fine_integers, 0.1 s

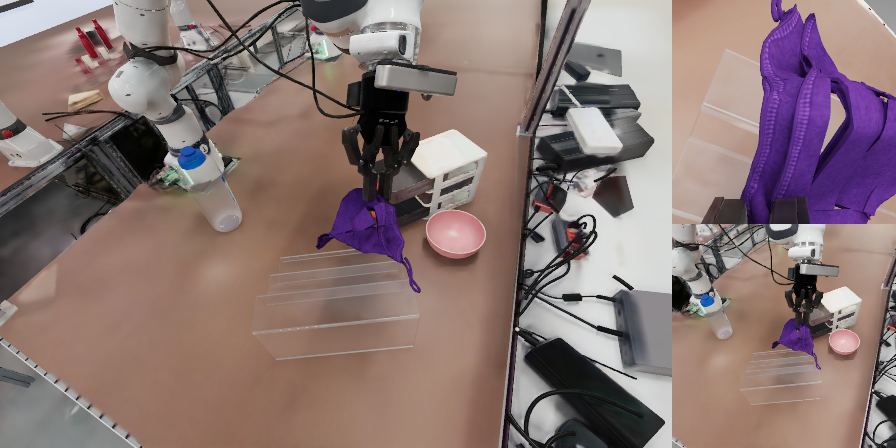R 708 -199 282, 10 -57 -81, -69 -63 36, 10. Camera 832 -552 638, -34 56 -75, 91 39 -12
70822,-19897,28245,24060,-9195,4213,1047

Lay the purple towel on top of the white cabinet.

70050,-16739,29158,25429,-6226,5179,23
